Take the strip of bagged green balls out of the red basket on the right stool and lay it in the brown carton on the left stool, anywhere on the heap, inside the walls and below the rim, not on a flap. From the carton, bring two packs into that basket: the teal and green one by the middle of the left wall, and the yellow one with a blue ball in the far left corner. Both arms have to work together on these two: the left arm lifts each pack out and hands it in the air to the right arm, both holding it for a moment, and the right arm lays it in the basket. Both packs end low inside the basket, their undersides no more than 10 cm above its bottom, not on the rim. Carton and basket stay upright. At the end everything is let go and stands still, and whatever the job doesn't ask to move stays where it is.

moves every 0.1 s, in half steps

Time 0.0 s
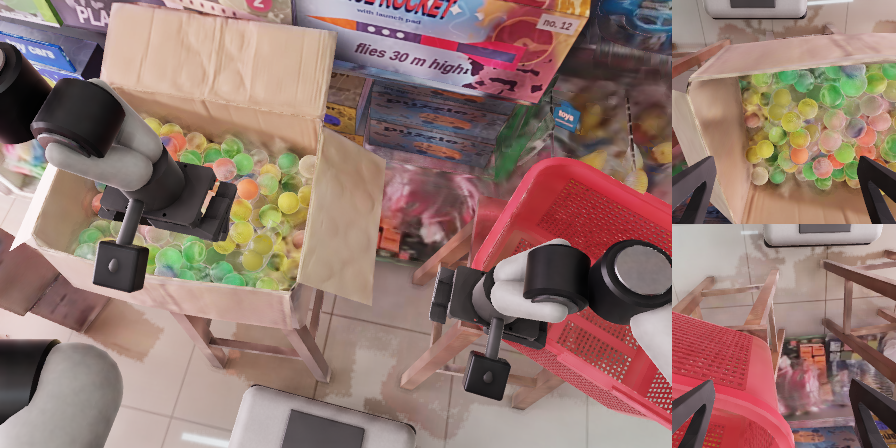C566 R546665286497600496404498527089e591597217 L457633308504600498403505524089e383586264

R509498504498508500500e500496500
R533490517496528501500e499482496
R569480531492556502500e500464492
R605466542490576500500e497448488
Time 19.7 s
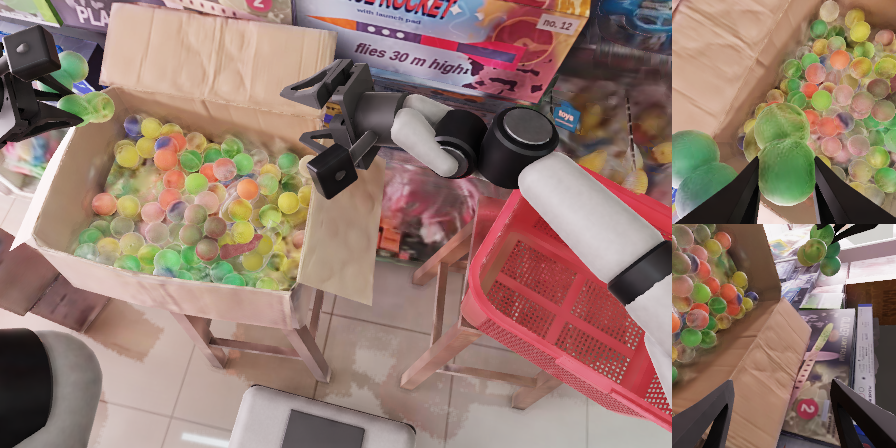C566 R487622340414538533473410533064e575594253 L418626346547579538532525409031e406541251

R505502503
hold
R502500501
R505500503
R505500503
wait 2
L511500503502506500490e499502506
L542500510506524501490e501508520
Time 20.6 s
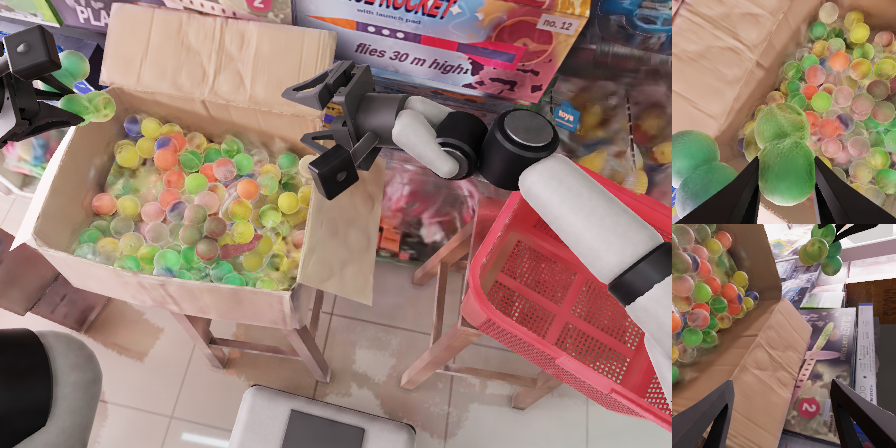C566 R487622340414538534473410534064e576594253 L420626346549579538529526408031e407541253

L582504515511548502490e502514541
L614516505511566502490e503522557
L628528483510576500490e503530565
L636534459507582494490e504536567
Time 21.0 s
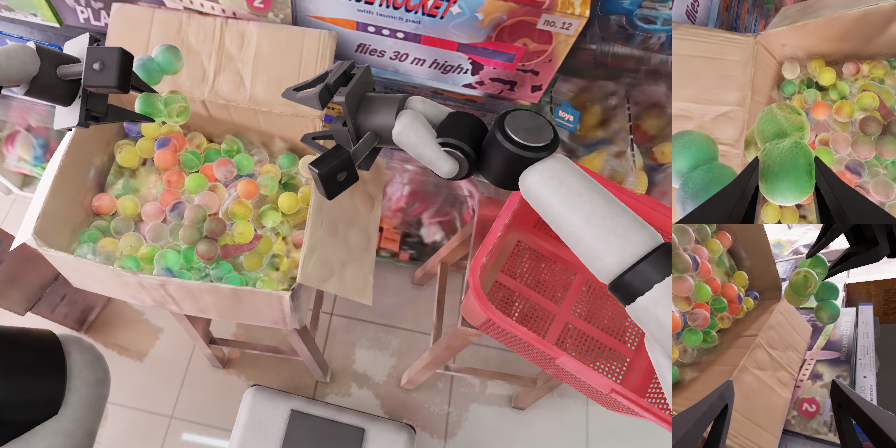C566 R487622340414538534473410534064e576594253 L446627345564575517483536409031e407546263

L623534439504580491490e503540563
L600532430502572489490e503540555
L571526435500556492490e504532542
L539520458499534494490e502522526
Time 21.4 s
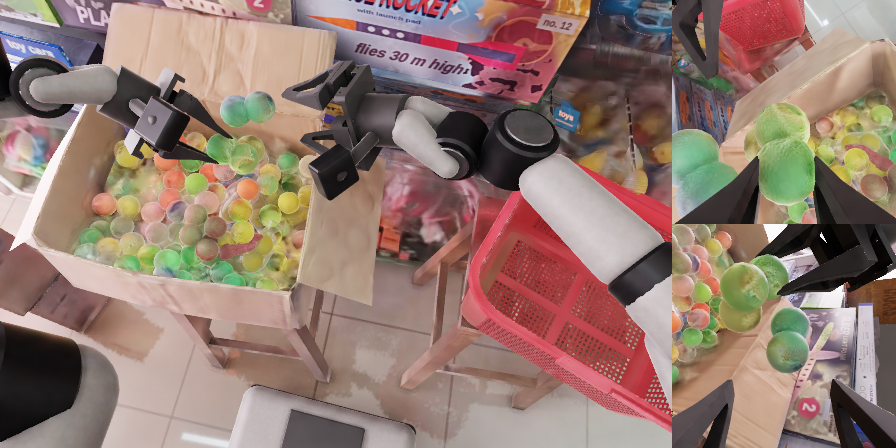C566 R487622340414538534473410534064e576594253 L466631332572569488447542426031e407552272

L511510485500512498490e501510512
L498506499
hold
hold
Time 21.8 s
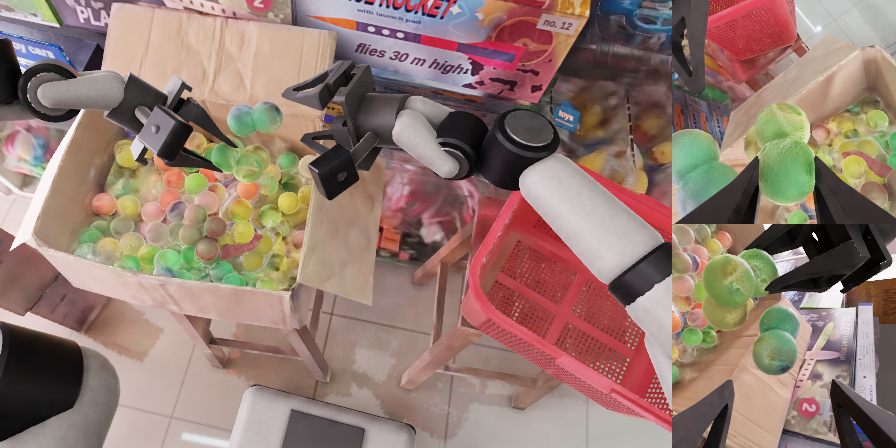C566 R487622340414538534473410533064e575594253 L467632331571569485445542428031e407553273

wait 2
R491506504498500500500
R483512506497502503500
R477516508
R477514508497502503500
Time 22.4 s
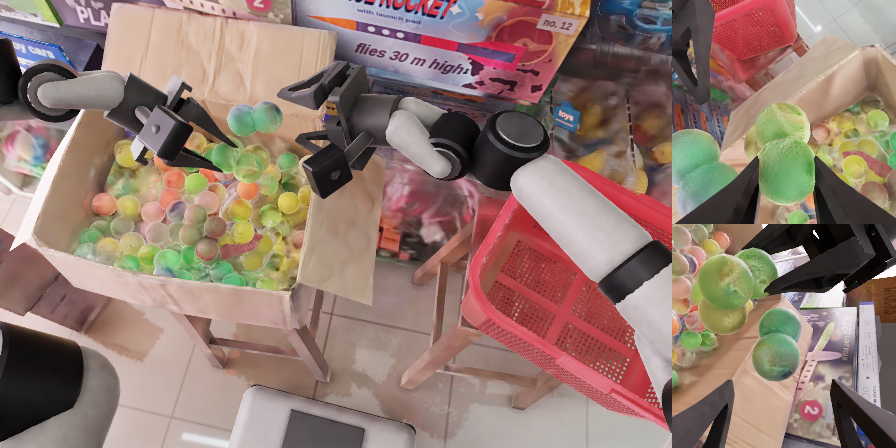C566 R485624341414537534475410535064e575595254 L467632331571569485445542428031e408553273

R482514509
R483514506
R483512506499502502500
R483510506
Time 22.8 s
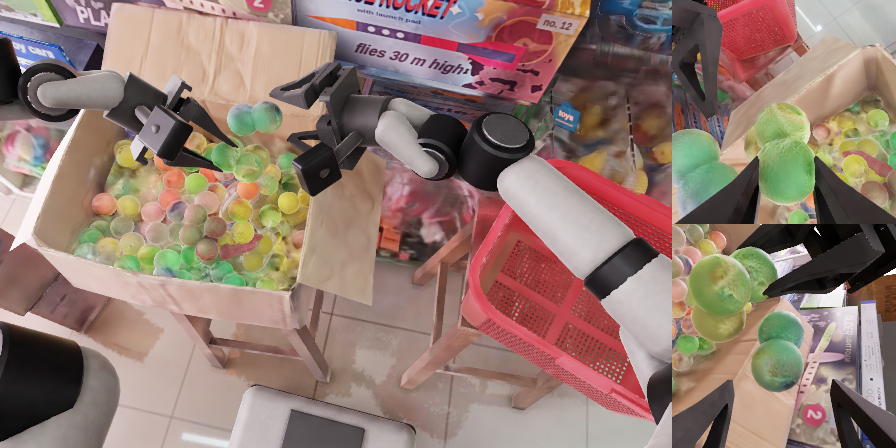C566 R483625343413536534476410536064e573597256 L467632331571569485445542428031e408553273

R485512506
R484510504
R486510503
R486508503
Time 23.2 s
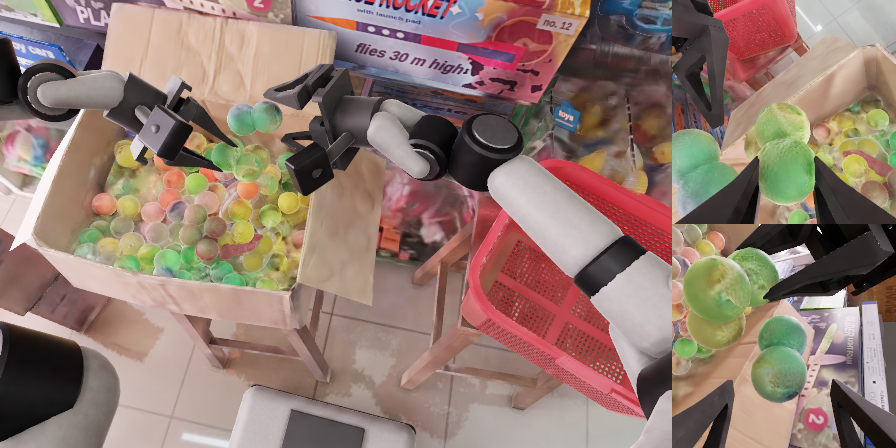C566 R481626343413536534477410536064e572598257 L467632331571569485445542428031e408553273

R491508504
R489508505
R489508505
R486508503
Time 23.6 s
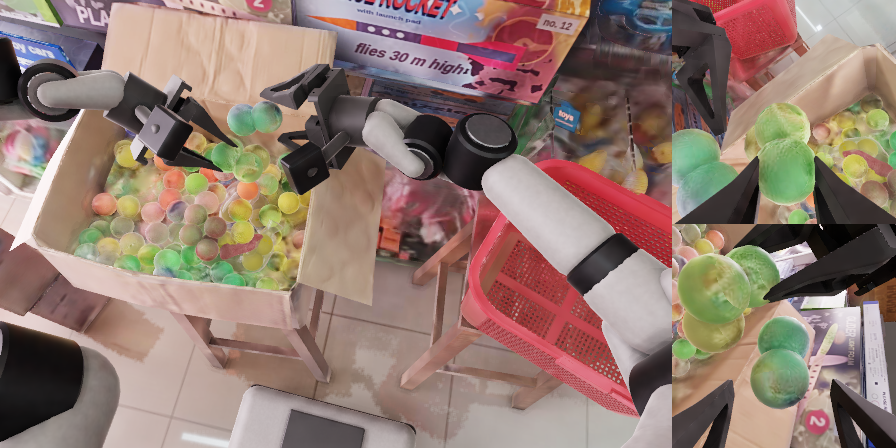C566 R480627344413536534477410536064e571599258 L467632331571569485445542428031e408553273

R486506503
R486508503
R487508505
R487508505
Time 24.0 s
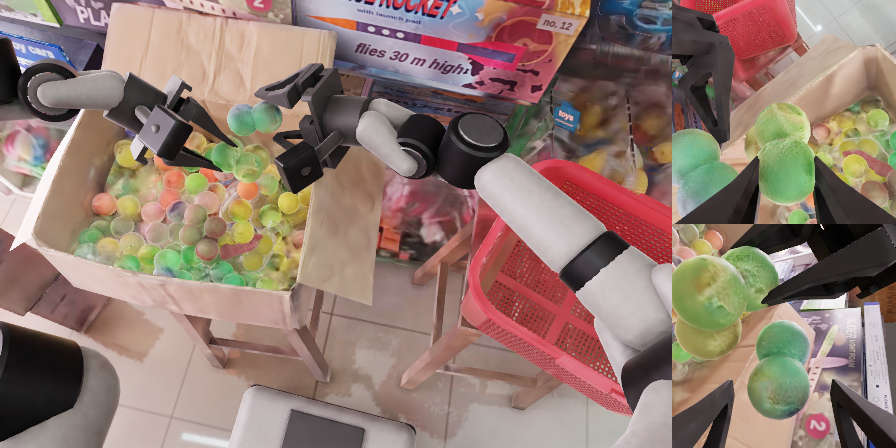C566 R478628345413536534477410536064e571600259 L467632331571569485445542428031e408553273

R488508503
R490508502
R492506502498502500460
R494504501498502500460
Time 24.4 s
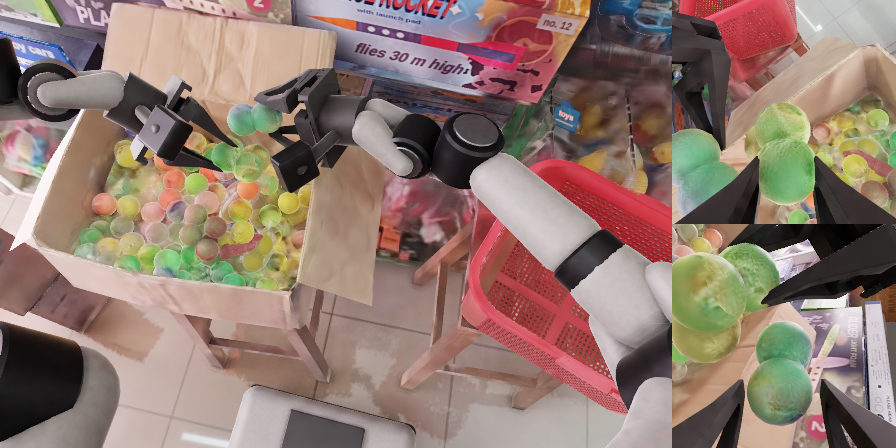C566 R477628345414536535477410537041e570600260 L467632331571569485445542428031e408553273

R494504499500500500460
R496502499500500500470
R493500498500500502470
R493500498500500500469
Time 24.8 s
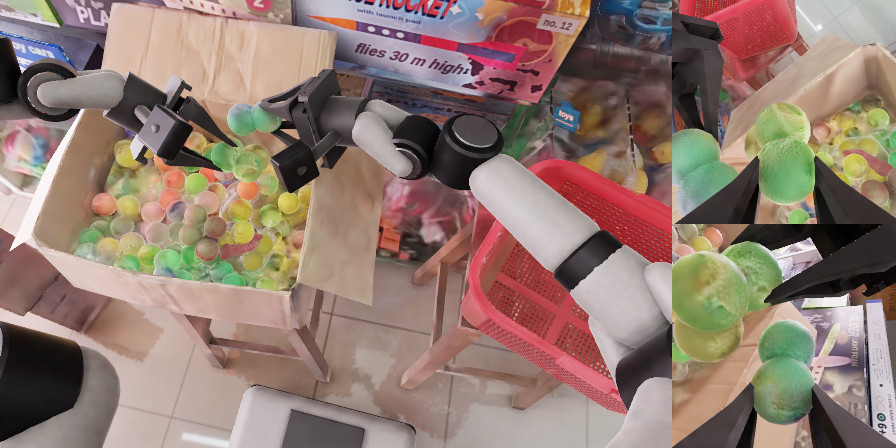C566 R477629346414536535477410537032e570601260 L467632331571569486445542428031e408553273

R496500499
hold
hold
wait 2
L502500500500502500528
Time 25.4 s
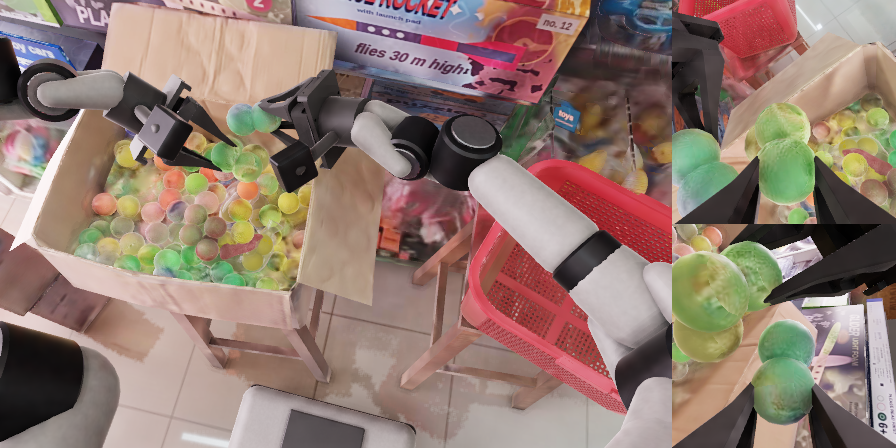C566 R477629346414536536477410537032e570601260 L467632331571569486445542428032e408553273

L502498500500502500528
L502500500500500500524
R503498503 L499502502498500500506
R505498503
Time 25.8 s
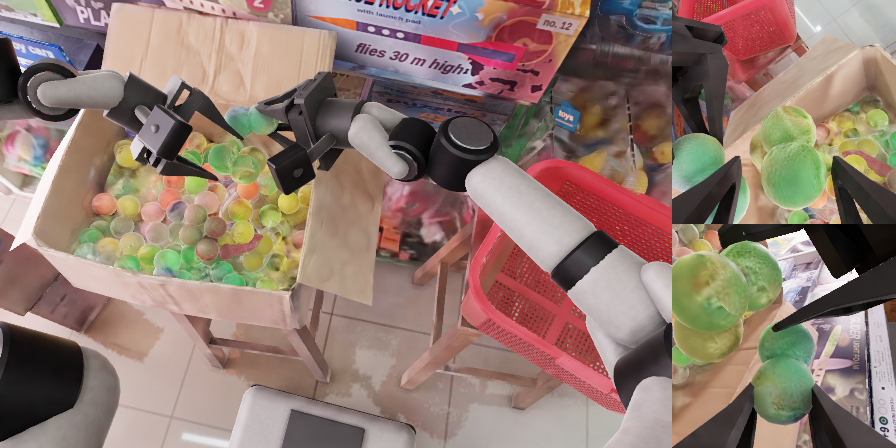C566 R476629345414536535477410537032e570601260 L467632331571569485444542428057e408553273

R505500503
R504500501
L475474506
L449448510
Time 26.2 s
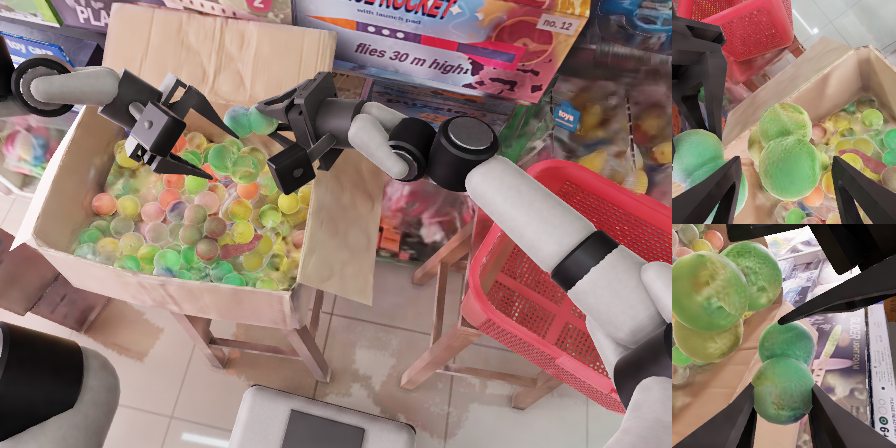C566 R476629345414536535477410537032e570601260 L463630331570569483444540428057e407553273

L434432518
L440428517
L440432515
L440434515
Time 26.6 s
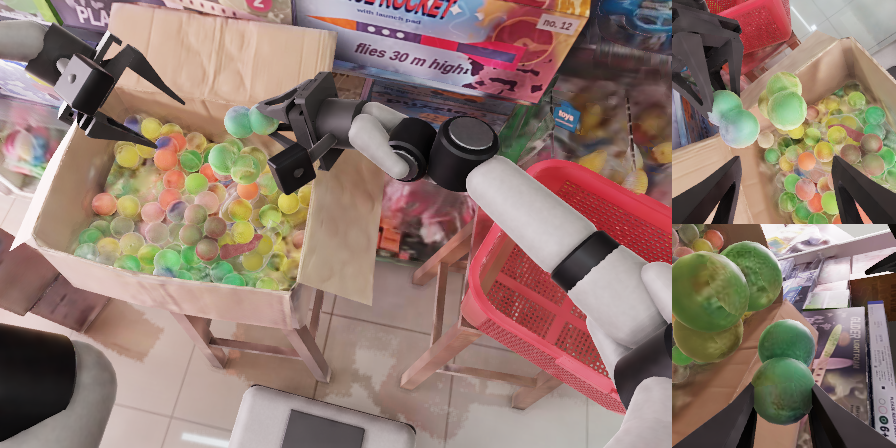C566 R476629345414537535477410537032e570601260 L450617335570570484443540428057e406550268

L465458508
L490484502
L503498497
L501500496
L501500496
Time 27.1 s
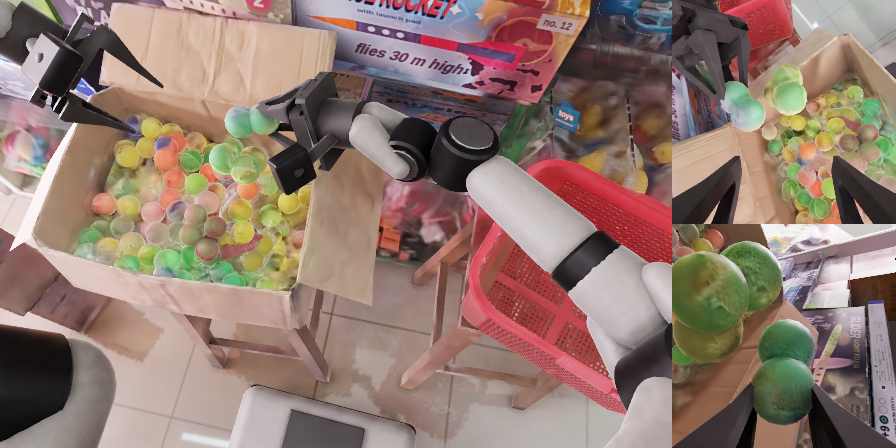C566 R476629345414537535477410537032e570601260 L447613336570570485444541428057e405550267

hold
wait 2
L500504502500498500500e502498500
L500518510498490500500e500502502
L497538521494480501500e498508507
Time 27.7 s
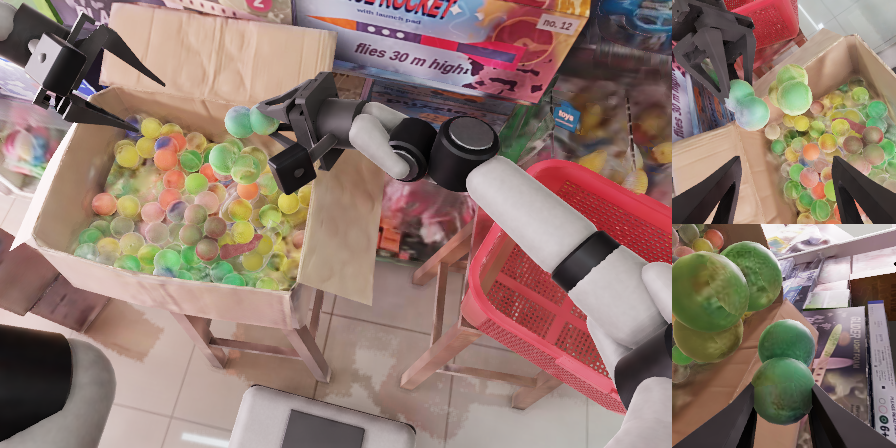C566 R476629345414537535477410537032e570601260 L448614337571569488447541426057e404551267

L491564529491472504500e495514512
L484588537489466507500e492522518
L477606541490460511500e491528521
L465616543495456514500e491530521
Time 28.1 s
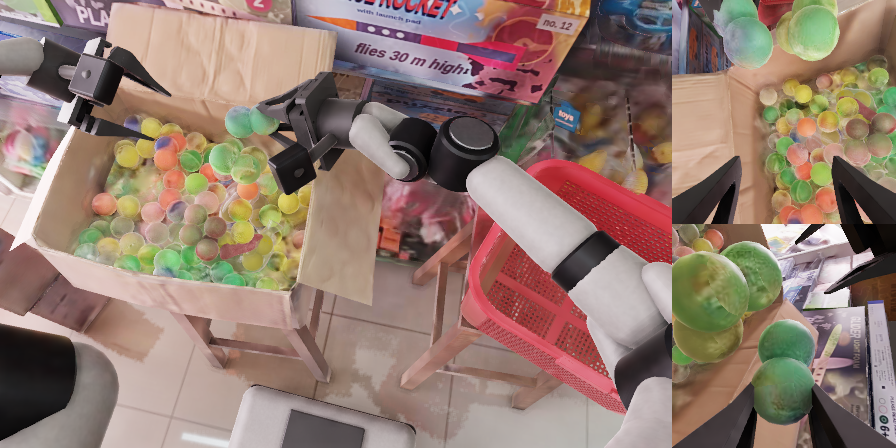C566 R476629345414537535477410537032e570601260 L443631346569573503468534412057e403555270

L455622544500456518500e491532523
L442628543506458523500e489536523
L433628537510460526500e489538521
L425620529515464529500e488538519
